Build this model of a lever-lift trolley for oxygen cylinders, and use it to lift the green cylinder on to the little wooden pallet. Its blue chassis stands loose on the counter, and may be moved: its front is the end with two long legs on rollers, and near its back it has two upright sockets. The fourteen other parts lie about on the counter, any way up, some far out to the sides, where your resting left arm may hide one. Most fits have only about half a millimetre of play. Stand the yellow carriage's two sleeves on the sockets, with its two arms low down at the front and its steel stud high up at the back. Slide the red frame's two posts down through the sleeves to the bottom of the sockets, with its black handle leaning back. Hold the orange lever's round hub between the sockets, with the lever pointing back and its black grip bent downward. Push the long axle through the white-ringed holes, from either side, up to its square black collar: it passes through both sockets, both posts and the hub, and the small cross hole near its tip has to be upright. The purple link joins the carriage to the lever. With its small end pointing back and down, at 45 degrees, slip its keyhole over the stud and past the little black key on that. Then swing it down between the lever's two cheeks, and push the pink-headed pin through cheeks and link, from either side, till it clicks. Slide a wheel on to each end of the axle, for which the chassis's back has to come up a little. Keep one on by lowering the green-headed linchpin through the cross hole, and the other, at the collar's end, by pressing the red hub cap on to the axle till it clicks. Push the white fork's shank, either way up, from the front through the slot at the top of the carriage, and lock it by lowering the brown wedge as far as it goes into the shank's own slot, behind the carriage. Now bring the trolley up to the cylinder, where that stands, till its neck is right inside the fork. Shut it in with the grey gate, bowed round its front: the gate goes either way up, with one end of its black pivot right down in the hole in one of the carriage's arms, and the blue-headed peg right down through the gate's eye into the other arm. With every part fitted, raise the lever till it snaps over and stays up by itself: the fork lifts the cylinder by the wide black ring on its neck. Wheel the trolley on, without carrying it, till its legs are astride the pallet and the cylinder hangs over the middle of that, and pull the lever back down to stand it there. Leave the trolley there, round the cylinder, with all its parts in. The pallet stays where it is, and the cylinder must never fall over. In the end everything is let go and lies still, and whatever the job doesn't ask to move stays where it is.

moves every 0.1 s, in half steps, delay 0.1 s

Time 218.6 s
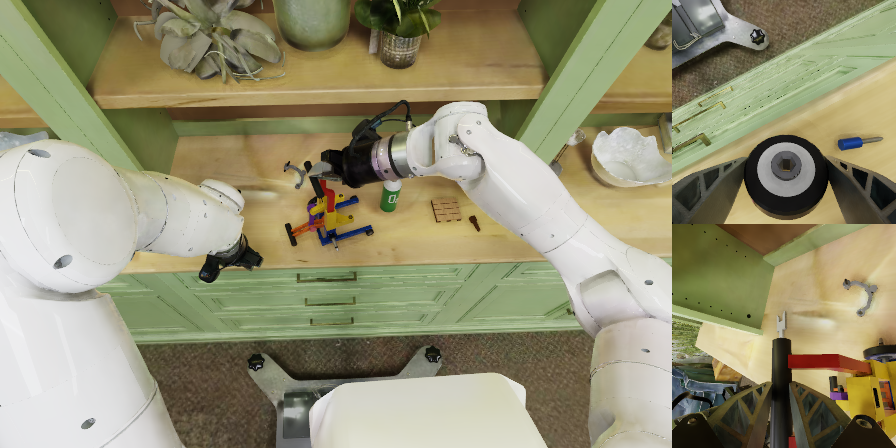C560 R485651360423559523563574524015e597623289 L442695337490597521409483537056e444555278

L581498496512478476490
L580496497512476476490
L581496496512476476490
L578496496512478476490
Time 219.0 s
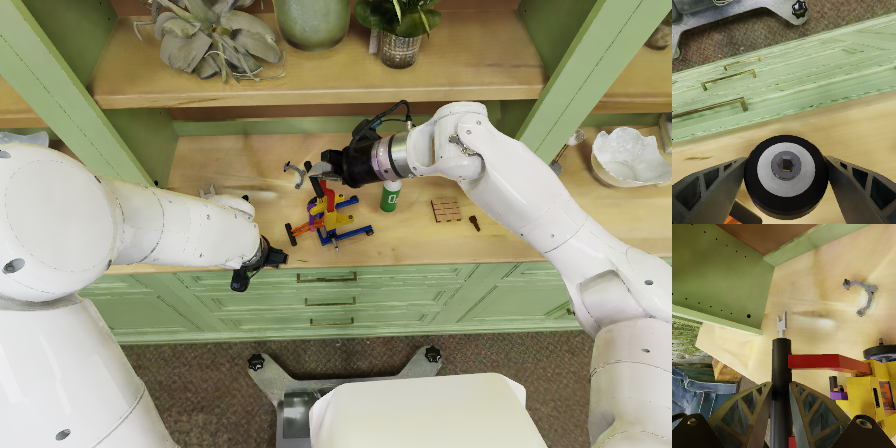C560 R485651360423559523563574524015e597623289 L456695337501596530402496518056e441555277

L579498494512478476490
L582500491510476475490
L583502489510476475490
L581502493510478475490
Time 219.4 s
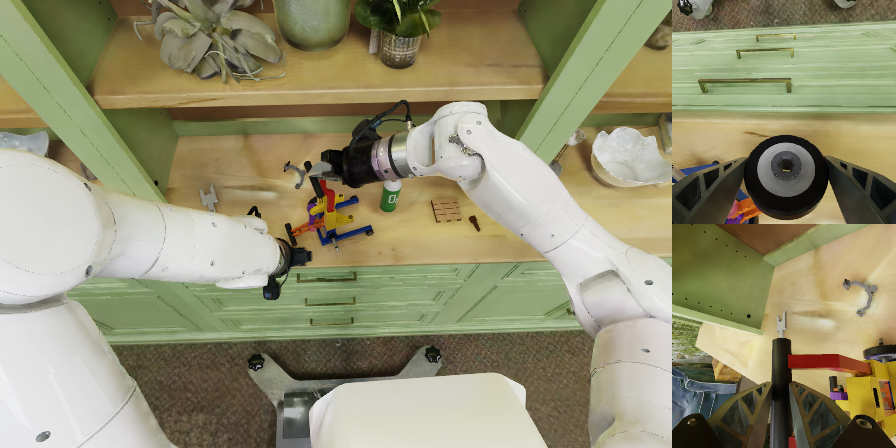C560 R485651360423559523563574524015e597623289 L473694337511590541401514497056e437558278

L580502490509478477490e481534516
L579500492509476477490
L583502489508478474490
L577502490509480477490
